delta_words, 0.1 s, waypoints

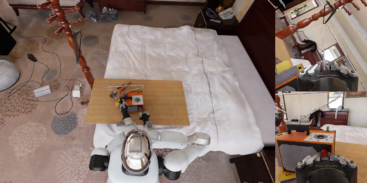R 55 1154 559, -27 26 93, 96 0 28, 20. L -115 1057 603, -29 -10 95, 46 -89 5, 21. Camera 1411, 2 84 54, 100 -2 0

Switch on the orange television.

R right 1 near 9 cw 1 close 20 L right 7 down 3 near 15 tipright 1 open 1
